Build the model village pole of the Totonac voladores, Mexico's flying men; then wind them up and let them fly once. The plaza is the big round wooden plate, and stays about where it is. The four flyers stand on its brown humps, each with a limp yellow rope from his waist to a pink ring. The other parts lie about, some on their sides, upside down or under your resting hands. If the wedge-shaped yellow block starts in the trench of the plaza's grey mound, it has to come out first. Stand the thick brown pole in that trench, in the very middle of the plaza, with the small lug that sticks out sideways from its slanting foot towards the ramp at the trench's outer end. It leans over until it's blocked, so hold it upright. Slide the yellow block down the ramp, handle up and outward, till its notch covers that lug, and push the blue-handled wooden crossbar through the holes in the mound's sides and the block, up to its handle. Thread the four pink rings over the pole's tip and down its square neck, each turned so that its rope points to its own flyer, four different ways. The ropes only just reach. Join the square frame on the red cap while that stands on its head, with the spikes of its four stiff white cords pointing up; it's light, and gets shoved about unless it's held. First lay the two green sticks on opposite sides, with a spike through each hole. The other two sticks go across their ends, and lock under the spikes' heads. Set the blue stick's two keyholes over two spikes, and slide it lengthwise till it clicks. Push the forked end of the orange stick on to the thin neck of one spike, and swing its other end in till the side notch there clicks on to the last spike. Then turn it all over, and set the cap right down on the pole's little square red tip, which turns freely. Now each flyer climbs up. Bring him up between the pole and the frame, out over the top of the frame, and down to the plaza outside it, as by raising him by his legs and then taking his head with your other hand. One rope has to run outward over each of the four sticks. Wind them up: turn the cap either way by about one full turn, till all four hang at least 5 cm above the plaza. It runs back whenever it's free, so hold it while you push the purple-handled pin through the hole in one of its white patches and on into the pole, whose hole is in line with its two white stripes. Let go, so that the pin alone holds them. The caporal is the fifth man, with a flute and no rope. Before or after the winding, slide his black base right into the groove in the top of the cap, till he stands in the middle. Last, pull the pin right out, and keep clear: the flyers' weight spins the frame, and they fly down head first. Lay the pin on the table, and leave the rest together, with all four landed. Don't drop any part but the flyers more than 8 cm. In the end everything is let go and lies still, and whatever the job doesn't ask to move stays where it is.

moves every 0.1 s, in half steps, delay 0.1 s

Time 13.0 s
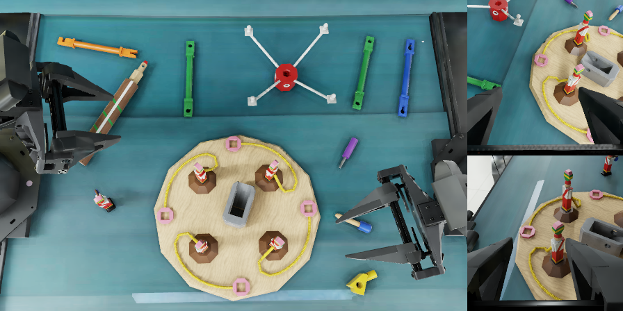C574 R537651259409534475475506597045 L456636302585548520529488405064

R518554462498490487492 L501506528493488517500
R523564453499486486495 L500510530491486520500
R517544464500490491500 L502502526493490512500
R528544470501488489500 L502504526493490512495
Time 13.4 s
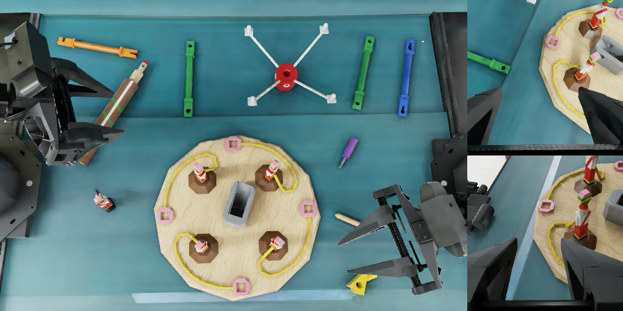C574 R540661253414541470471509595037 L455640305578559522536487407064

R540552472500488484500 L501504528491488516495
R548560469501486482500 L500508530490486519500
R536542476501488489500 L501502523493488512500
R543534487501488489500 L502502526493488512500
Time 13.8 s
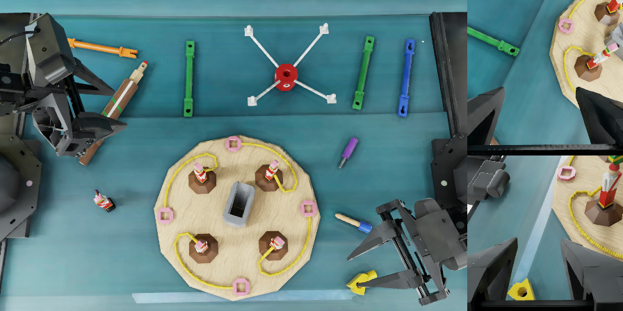C574 R546670248420549465466513593037 L455644309569569522543487411060

R559538496500488487500 L501506528491488516500
R568540496499486486500 L501508532490486519500
R557548495499488488500 L499514536487484525500
R542554498499492493500 L498518538482482529500
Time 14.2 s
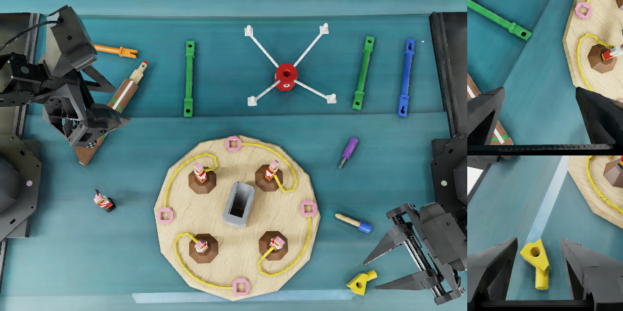C574 R555677247427556460462517591037 L455648312557579522550487414060

R523538499501494498500 L498522542480480532495
R512516499 L498522542480478532495
R505504498 L498522542480480532500
R504502500 L496522541481480531500
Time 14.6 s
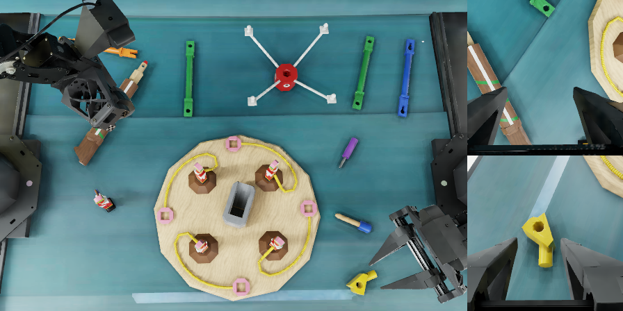C574 R559683247429557458461517590037 L454655318536592516561490422055

R504500500 L496520541481480531500
R504500500 L496520541481480531500
R504500500 L496522541480480532500
L495522543480480532500
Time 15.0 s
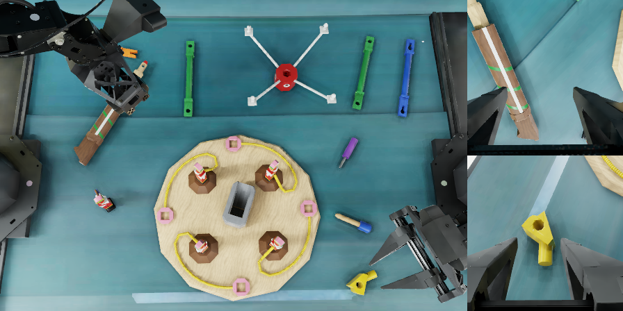C574 R559683247430557458460517590037 L453661324514599506571495430055

L495520543478480532494
L495520543479480530494
L495520543478480532495
L495520543478480532500
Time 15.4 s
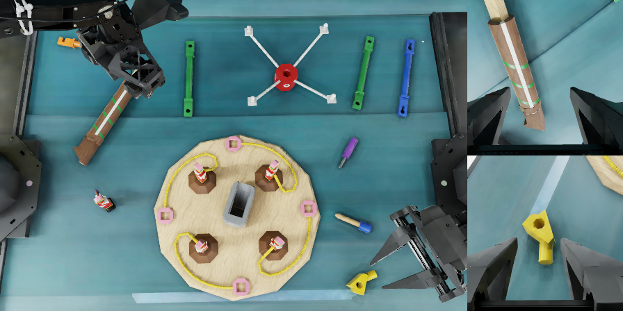C574 R560683247430557458460517590037 L452668330491599493579502438050

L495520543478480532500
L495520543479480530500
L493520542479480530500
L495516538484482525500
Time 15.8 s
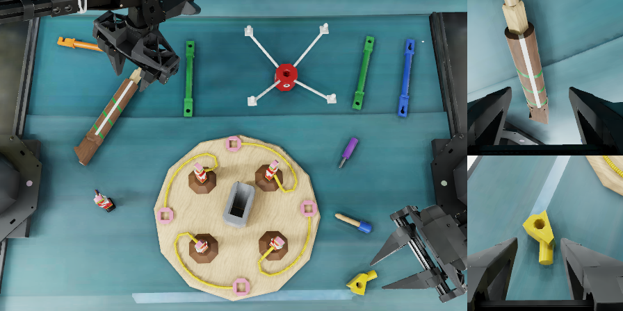C574 R560683247430557458460517590037 L451675336472593477583511446048

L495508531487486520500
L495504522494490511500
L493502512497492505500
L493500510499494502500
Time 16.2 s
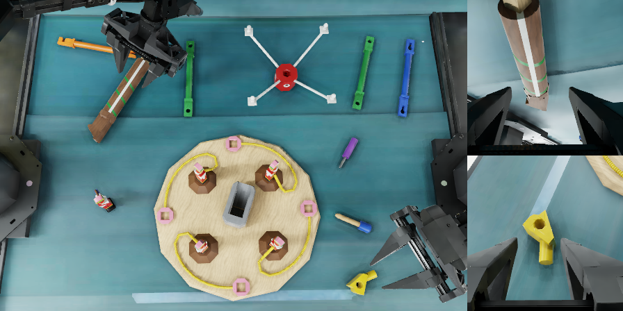C574 R560683247430557458460517590037 L450680339462586467585518450048

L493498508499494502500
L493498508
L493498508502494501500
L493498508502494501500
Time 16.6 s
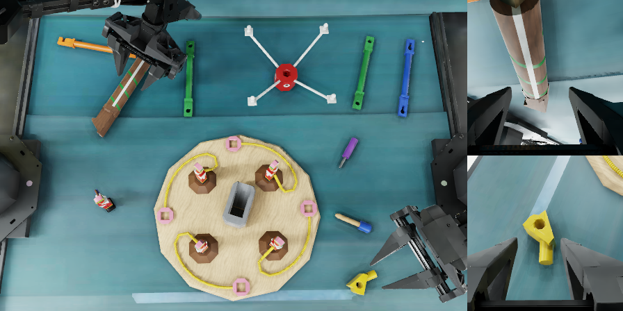C574 R559683247430557458460517590037 L449683340461585465585519450048

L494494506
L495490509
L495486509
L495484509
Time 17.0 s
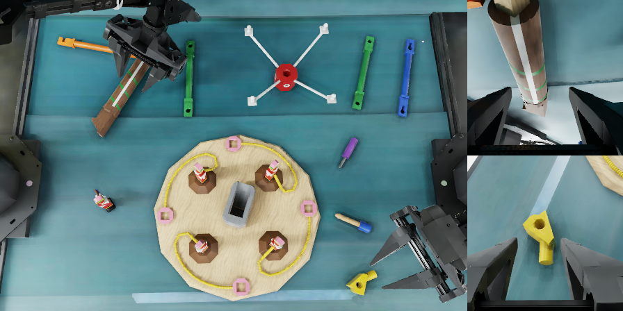C574 R559683247430557458460517590037 L449685340460584464585520451048

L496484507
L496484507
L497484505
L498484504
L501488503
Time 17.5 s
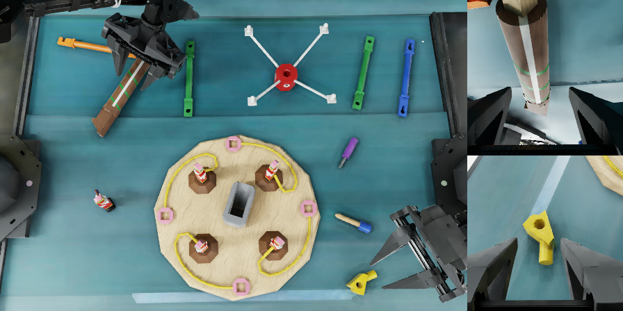C574 R559683247430557458460517590037 L448684340460584464586520452048

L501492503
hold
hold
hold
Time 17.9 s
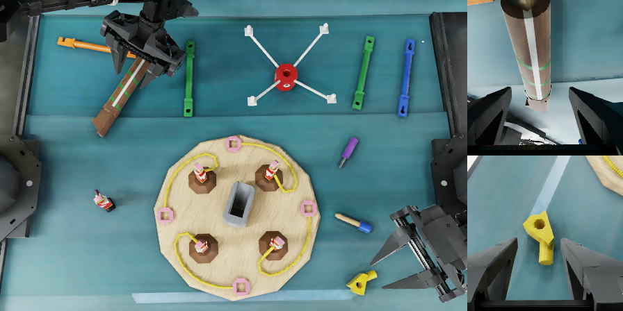C574 R559683247430557458460517590037 L448683340461585464586520453048

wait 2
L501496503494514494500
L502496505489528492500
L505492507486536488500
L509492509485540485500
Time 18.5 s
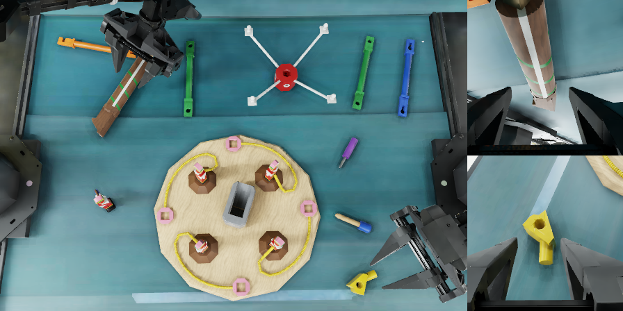C574 R559683247430557458460517590037 L448682341460585465581515443048

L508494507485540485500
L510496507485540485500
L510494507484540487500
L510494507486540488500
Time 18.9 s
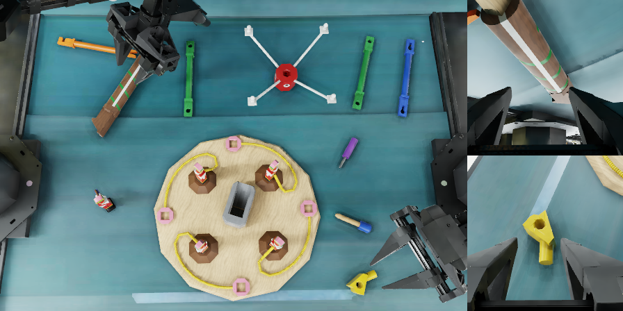C574 R559683247430557458460517590037 L449680342459585466566502425048

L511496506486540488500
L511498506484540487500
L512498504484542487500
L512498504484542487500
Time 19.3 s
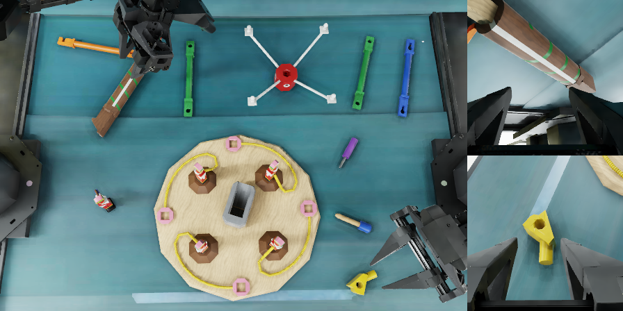C574 R559683247430557458460517590037 L449678344459585468546490412048

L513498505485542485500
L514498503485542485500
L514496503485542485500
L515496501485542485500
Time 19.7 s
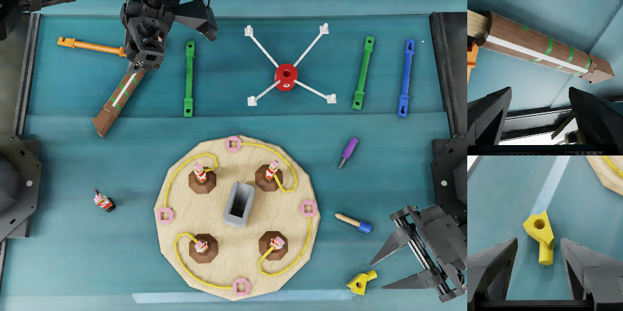C574 R559683247430557458460517590037 L449677345458586471522478405048

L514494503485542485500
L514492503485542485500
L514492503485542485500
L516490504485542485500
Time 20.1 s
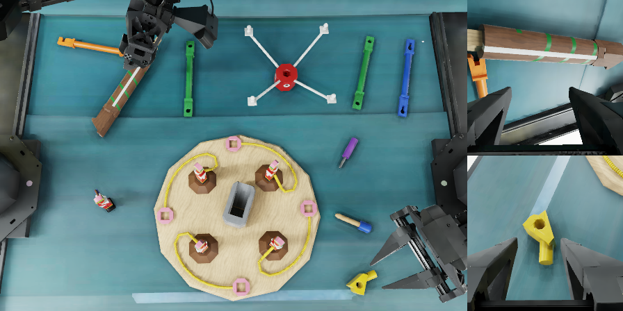C574 R559683247430557458460517590037 L450676346458587472496468405048

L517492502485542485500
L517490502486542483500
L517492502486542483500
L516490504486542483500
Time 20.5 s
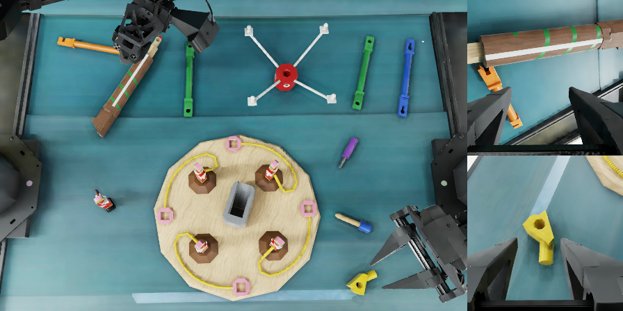C574 R559683247430557458460517590037 L450675347459587474471460413048

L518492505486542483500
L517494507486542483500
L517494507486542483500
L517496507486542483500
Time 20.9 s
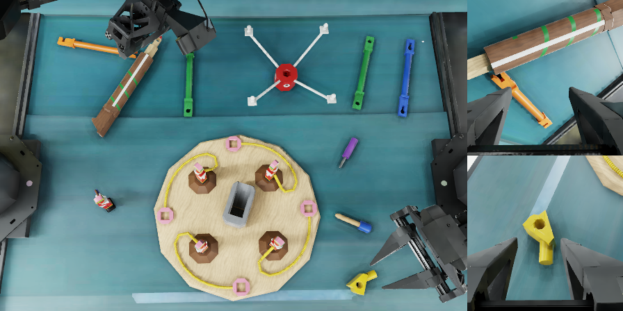C574 R559683247430557458460517590037 L451674348460588476447456427048

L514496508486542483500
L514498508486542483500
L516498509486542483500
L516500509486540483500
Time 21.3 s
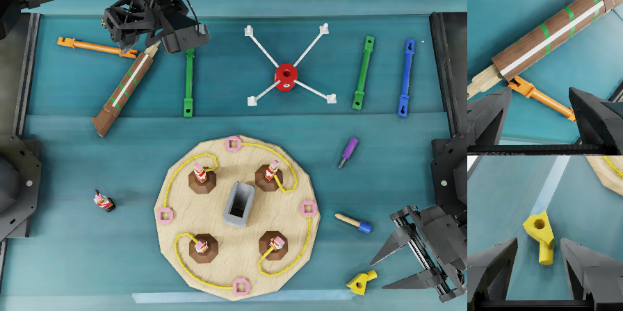C574 R559683247430557458460517590037 L452674350462590477427456448048

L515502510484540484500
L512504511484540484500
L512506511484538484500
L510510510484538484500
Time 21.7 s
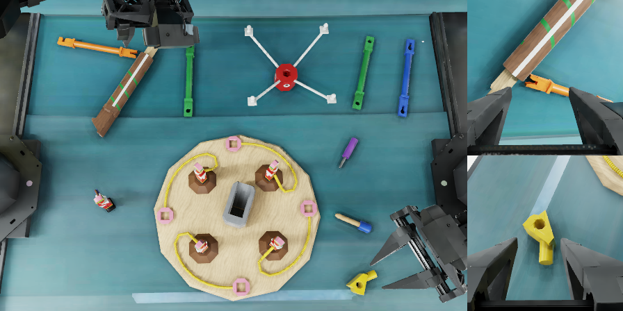C574 R559683247430557458460517590037 L453673351464591478413459472048

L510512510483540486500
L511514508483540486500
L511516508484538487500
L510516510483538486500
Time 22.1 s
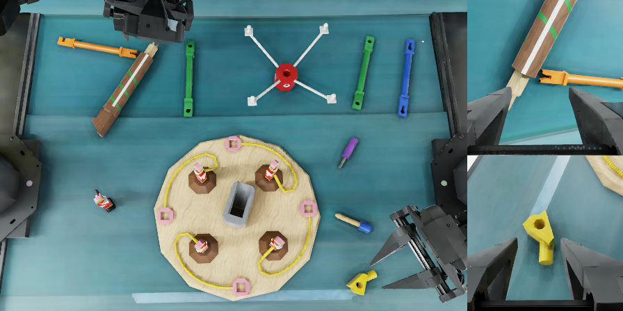C574 R559683247430557458460517590037 L454673353467592478406466497048

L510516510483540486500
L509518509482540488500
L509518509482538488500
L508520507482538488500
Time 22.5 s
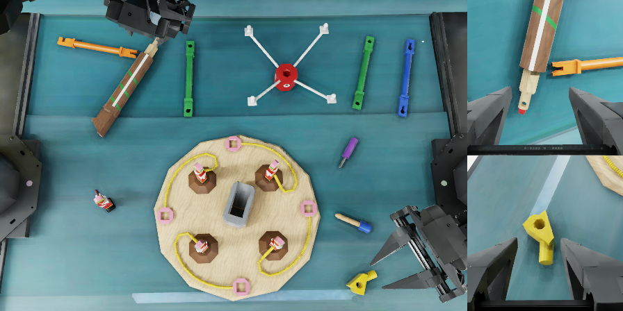C574 R559683247430557458460517590037 L454673355469592478406475524048

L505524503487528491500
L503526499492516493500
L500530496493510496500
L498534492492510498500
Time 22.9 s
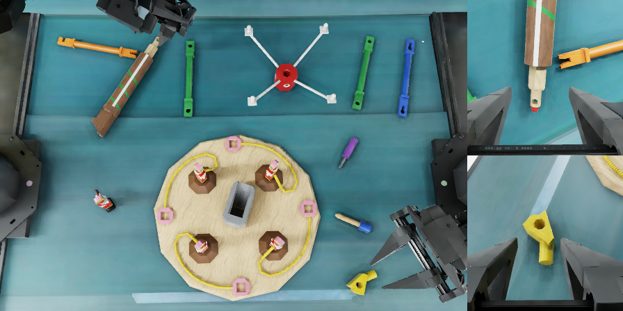C574 R559683247430557458460517590037 L455675357472593478410482539048

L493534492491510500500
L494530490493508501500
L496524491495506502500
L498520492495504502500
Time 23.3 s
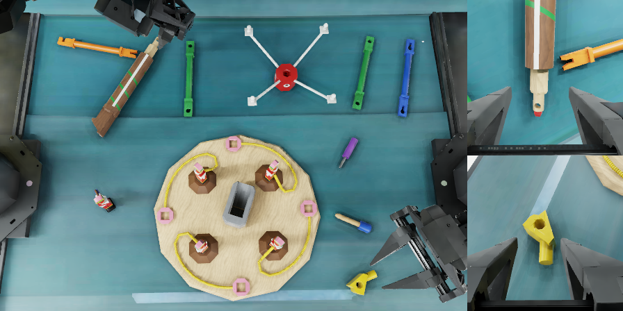C574 R559683247430557458460517590037 L455677356472593478411484542048

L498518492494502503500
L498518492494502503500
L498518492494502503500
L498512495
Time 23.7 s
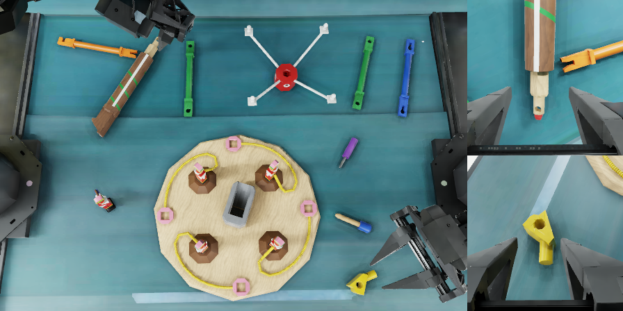C574 R559683247430557458460517590037 L454679356471593477411484543048

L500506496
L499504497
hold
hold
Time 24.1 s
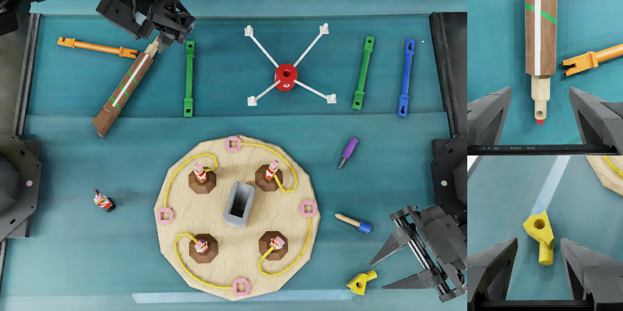C574 R559683247430557458460517590037 L454680356471592475412484544048

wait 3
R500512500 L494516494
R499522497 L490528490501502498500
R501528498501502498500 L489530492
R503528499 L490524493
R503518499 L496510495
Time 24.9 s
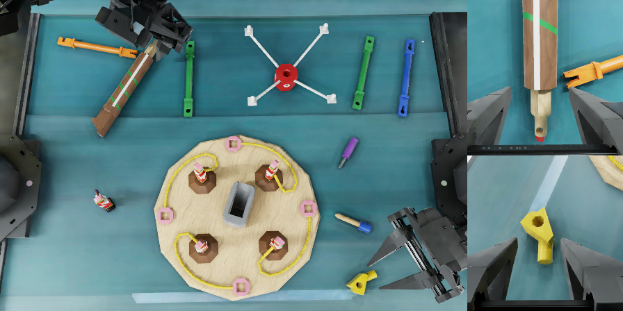C574 R559686246429557458460517590037 L452685354470592475412484545048

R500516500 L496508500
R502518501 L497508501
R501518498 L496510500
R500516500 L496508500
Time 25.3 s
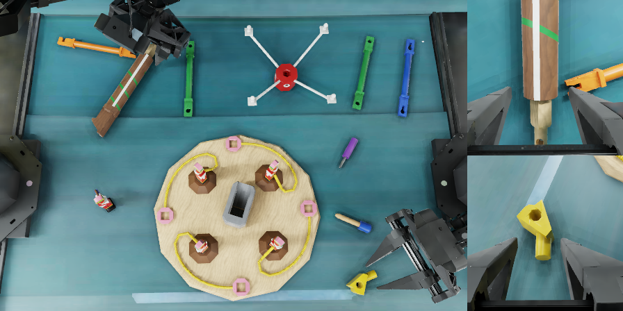C574 R559689247429557459461517591037 L452687353471592475412484545048

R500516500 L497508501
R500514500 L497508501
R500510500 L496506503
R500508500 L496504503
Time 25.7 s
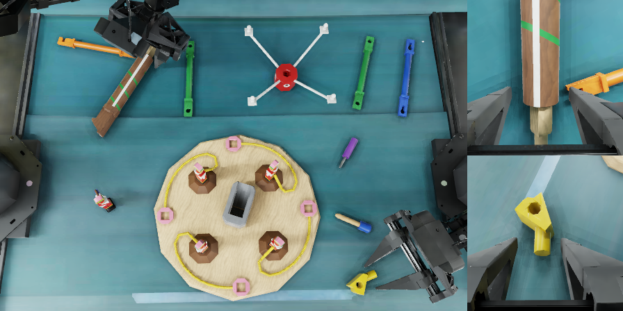C574 R560691246429558459461517590037 L451689352471592475412484545048

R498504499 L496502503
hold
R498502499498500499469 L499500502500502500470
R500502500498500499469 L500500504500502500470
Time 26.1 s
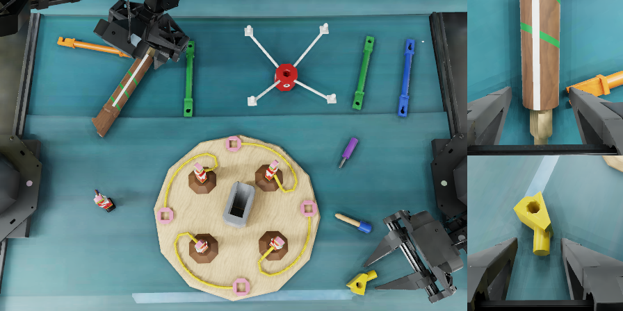C574 R560692246429557458461517590030 L451689352471592475412484545042

R499502502498502499483 L500500504500502500483
R498502504500502500492 L498498504500500500490
R499500502500500500492 L501498503500500500490
R498500504500502500492 L501498503500500500490
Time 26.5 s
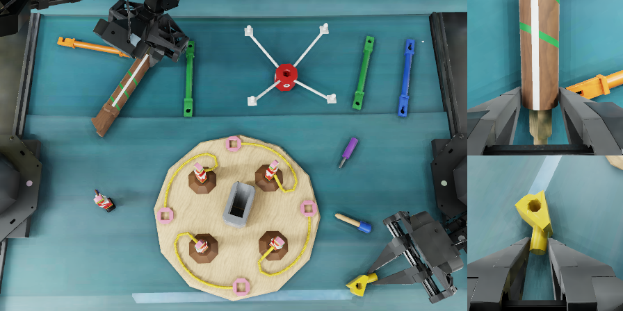C574 R560692246430557458460517590014 L451689352471592475412484546029

L501498503
hold
hold
hold
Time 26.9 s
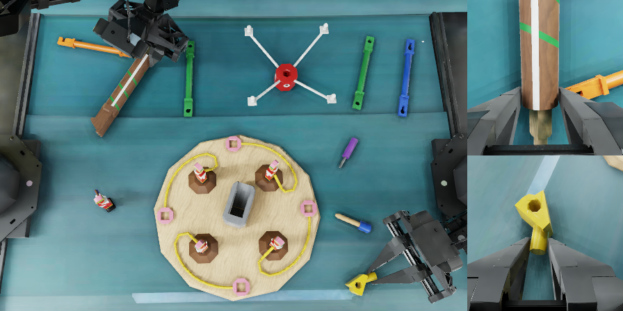C574 R559692246429557458461517590014 L451689352470592475412484546029

hold
hold
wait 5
R496470498 L500476500
R492440493498500499490 L500450500
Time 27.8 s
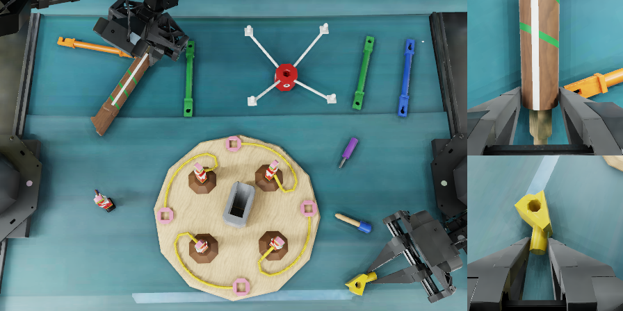C574 R559692246429558459461517590014 L450689353470592475412484546029

R461416475488506496490 L503430499
R433414459482512490490 L505416503
R414416449483512486490 L484410480518504492490
R407416445482510483490 L460408456533508489490
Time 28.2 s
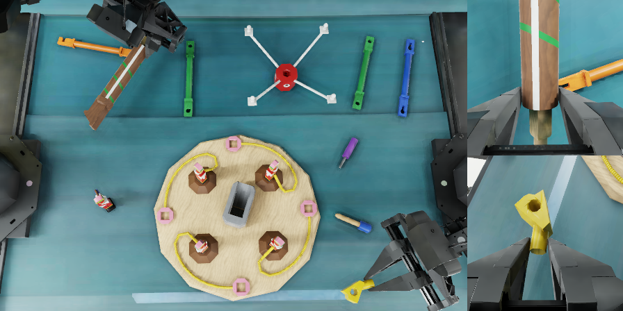C574 R553680242431559459467525591014 L450679352470592475413484546029

R406416442483506482490 L448408440543512484490
R403412440485504481490 L449416431543514484490
R401414451491500479490 L450428437540514481490
R400418462492500477490 L452436442538514480490
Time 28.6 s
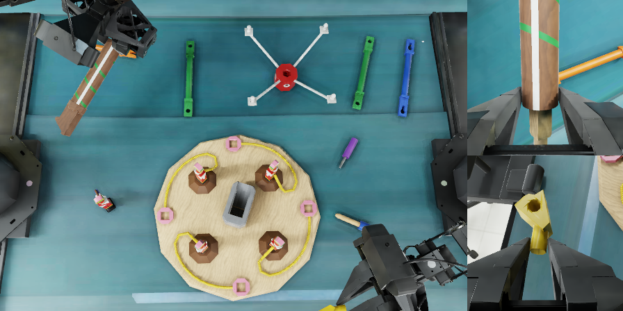C574 R538668233437565457477537590014 L441663343479598500413481546029

R412434495488506475490 L459452453533512481490
R422452526490510476490 L468464462526512482490
R430462546494512478490 L475472466523510483490
R452468531497508489490 L483486477515506490490
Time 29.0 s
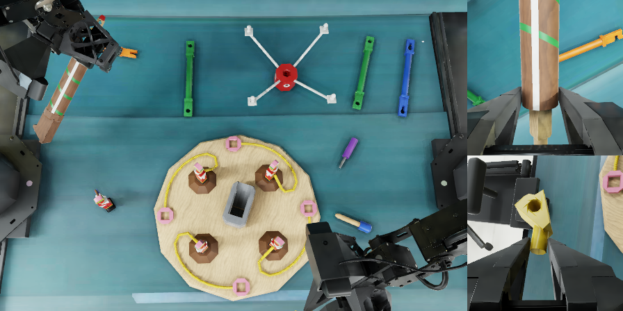C574 R524660233448573456488544589014 L434653336492598520414483549029

R452466531497506489490 L488486475515508490490
R445464534494504485490 L487484473516510488490
R432460550494506481490 L488478468518514484490
R447466539497506489490 L494490478512510491490
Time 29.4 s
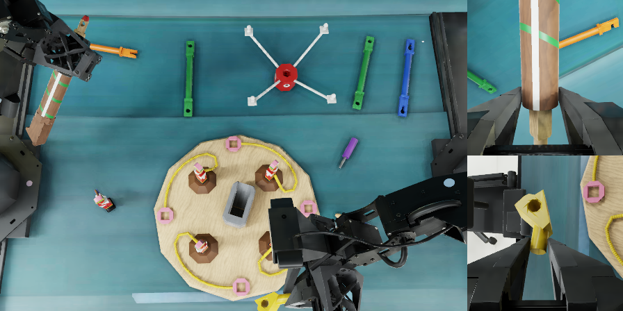C574 R516657240455578457498547588014 L431648332502595530415486551029

R451466535496502491490 L500492475510512490490
R445462534492500489490 L505490469511514488490
R436460547492502485490 L508484461513518484490
R450464539495502493490 L508494473509514491490
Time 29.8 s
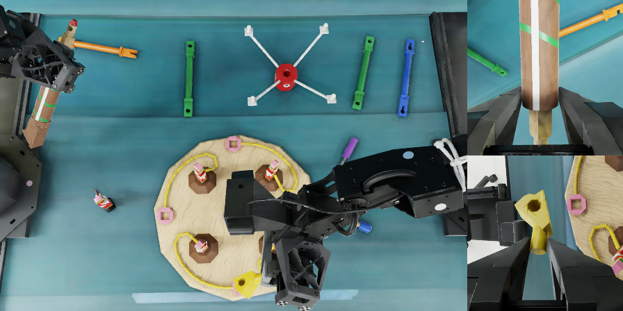C574 R508655247464582456506549587014 L430643327513592537418489556029

R452462538494500494490 L513498471507516492490
R446458537491496491490 L523498467507520492490
R436456547491496488490 L529494459508524489490
R452460538493498496490 L523500469506518494490
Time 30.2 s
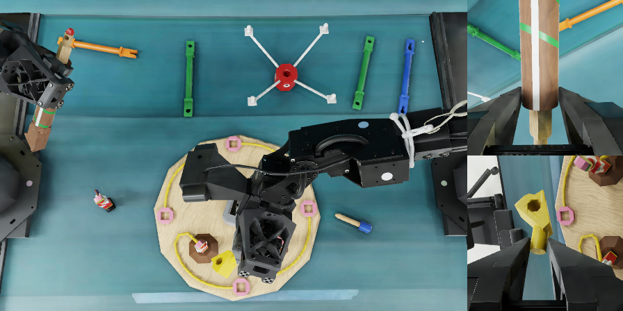C574 R500652254472584453511552585014 L431640322524588540423492563029

R470472547492496489490 L527498462507522492490
R479480555488490480490 L536492451508530486490
R485482544490492485490 L532496458506526489490
R499490552491494484490 L534496455506526489490
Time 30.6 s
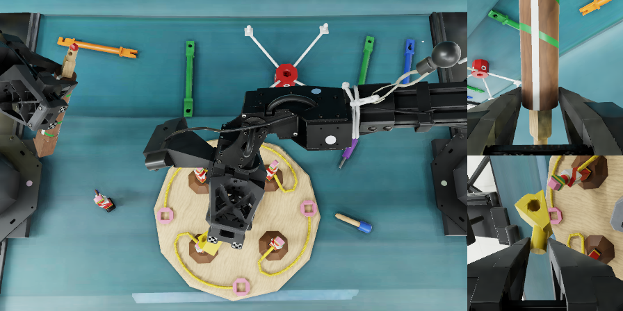C574 R495652263484584448517554582014 L436637315537584540433495574029

R516500550487492477490 L538490450509530487490
R513494534491494484490 L535496457507524490490
R512494541490494485490 L536496451506526489490
R516496545487492482490 L540490447507528488490
